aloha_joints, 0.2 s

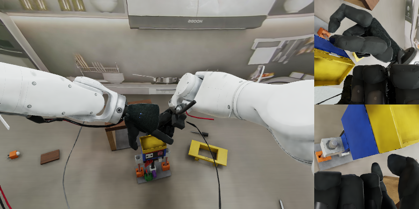R joints -2 -82 -41 -44 73 7 51, 470 25 164, -65 73 -19, -26 1 96, 18, tips -17 -135 176, -16 -165 176, -15 -132 119, 0 -126 108, 13 -127 98. L joints 157 61 -127 -95 49 -7 29, 451 18 218, 3 -4 -100, 26 -96 4, 86, tips -50 100 190, -48 208 190, -9 142 118, 2 139 106, 16 129 87. Camera 96 -6 694, 72 1 -69, 3 -100 1
[2.746, 1.070, -2.223, -1.652, 0.850, -0.130, 0.506, 0.86, -0.050, 0.100, 0.190, -0.048, 0.208, 0.190, -0.009, 0.142, 0.118, 0.002, 0.139, 0.106, 0.016, 0.129, 0.087, -0.028, -1.428, -0.714, -0.774, 1.268, 0.129, 0.898, 0.18, -0.017, -0.135, 0.176, -0.016, -0.165, 0.176, -0.015, -0.132, 0.119, 0.000, -0.126, 0.108, 0.013, -0.127, 0.098]

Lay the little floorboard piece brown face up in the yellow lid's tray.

[2.745, 1.070, -2.223, -1.656, 0.846, -0.133, 0.506, 0.87, -0.049, 0.101, 0.190, -0.047, 0.208, 0.190, -0.009, 0.142, 0.118, 0.002, 0.139, 0.106, 0.016, 0.129, 0.087, -0.027, -1.430, -0.713, -0.767, 1.269, 0.132, 0.900, 0.20, -0.017, -0.135, 0.176, -0.016, -0.165, 0.175, -0.015, -0.132, 0.119, 0.000, -0.126, 0.108, 0.013, -0.127, 0.098]
